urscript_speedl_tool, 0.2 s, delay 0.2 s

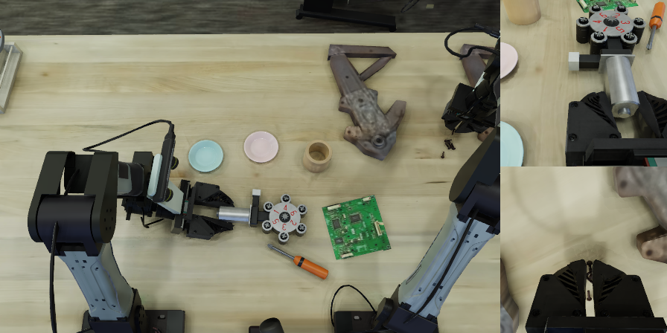R 461 868 446, 6 99 12, 90 -1 -44, 6. L -56 879 244, 95 30 -8, -9 0 -100, 29. Camera 893, -1 93 38, 100 1 0

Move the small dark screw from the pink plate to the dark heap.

speedl(in_tool([-0.002, -0.005, 0.002, 0.00, 0.00, 0.00]), a=5) # right
rq_move(255) # right
speedl(in_tool([0.000, 0.000, 0.000, 0.00, 0.00, 0.00]), a=5) # left
rq_move(255) # left
